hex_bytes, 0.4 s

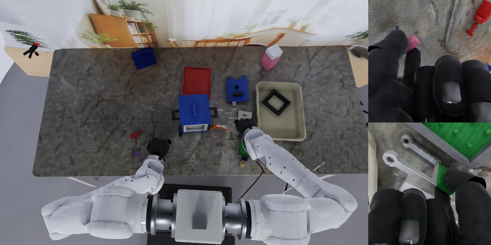R 261 1253 398, -28 96 -8, -24 -15 -96, 5, tips 0 -138 205, 3 -141 190, -25 -123 111, 3 -113 108, 6 -116 93. L -113 1231 301, 16 99 -2, 6 1 100, 8, tips 25 145 192, 31 157 180, -4 137 98, 19 125 96, 23 129 78. Camera 1277, 0 94 34, 100 0 0

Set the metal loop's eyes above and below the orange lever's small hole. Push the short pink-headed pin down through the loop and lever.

800800800800800800FFF80080080080080080080080080080080080080080080055689789D80D7FC841FFF800800800800800800800800800800800800800800800
